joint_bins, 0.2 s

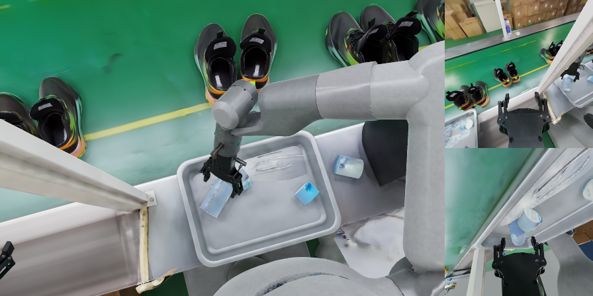R joints 107 13 -128 -92 -122 -8 -58, 285 23 66, -42 23 -88, -74 -65 18, 70. L joints 69 47 -106 -123 -55 58 -63, 262 422 340, 76 -30 -58, -38 -92 -3, 70. Camera 180 50 942, 21 -6 -98, -29 -96 0

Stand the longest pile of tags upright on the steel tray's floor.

126 128 127 128 127 129 130 255 128 128 128 128 128 128 128 255
